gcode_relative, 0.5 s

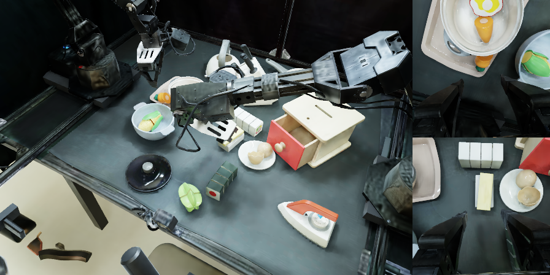R -67 -5 84, 57 -13 -81, -21 -98 1, 49. L 30 256 92, 5 -11 -99, -91 -42 0, 57. Camera -530 -223 631, 58 32 -75, 48 -88 0

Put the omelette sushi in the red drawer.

T1 G91 G1 X17.8 Y-5.6 Z-52.8 A-0.7 B-1.8 C-1.3 S49.2
T2 G91 G1 X0.9 Y-1.9 Z-11.5 A-2.0 B-0.8 C-1.4 S57.0
